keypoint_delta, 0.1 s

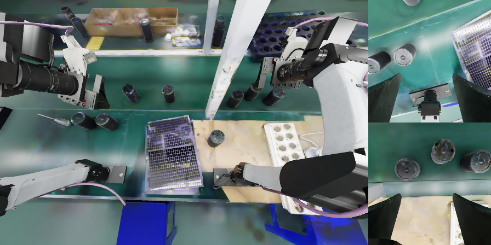R 330 405 328, 3 79 62, 100 -1 -5, 87. L -314 360 229, 15 89 44, 94 1 -33, 86. Camera 618, -1 93 37, 100 2 0

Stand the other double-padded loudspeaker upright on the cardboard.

R529563529486489503486493516 L446473520491501518473500488
